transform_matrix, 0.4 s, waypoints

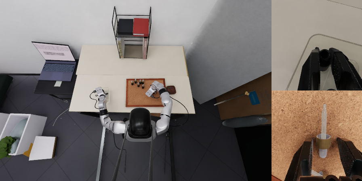R 342 -120 26, -5 6 -100, 67 74 1, 34. L 346 371 56, 76 35 -55, 42 -91 0, 14. Camera -28 23 1045, 36 2 -93, 1 -100 -1
right matrix: -0.740 0.671 -0.049 0.342 0.668 0.742 0.060 -0.120 0.077 0.012 -0.997 0.026; gripper: 0.034
left matrix: 0.496 0.415 0.763 0.346 0.228 -0.910 0.347 0.371 0.838 0.002 -0.546 0.056; gripper: 0.014

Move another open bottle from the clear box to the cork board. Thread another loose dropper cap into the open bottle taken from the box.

right matrix: -0.739 0.672 -0.049 0.341 0.670 0.741 0.045 -0.122 0.067 0.001 -0.998 0.026; gripper: 0.000
left matrix: 0.505 0.416 0.756 0.345 0.236 -0.909 0.343 0.369 0.830 0.005 -0.558 0.073; gripper: 0.000
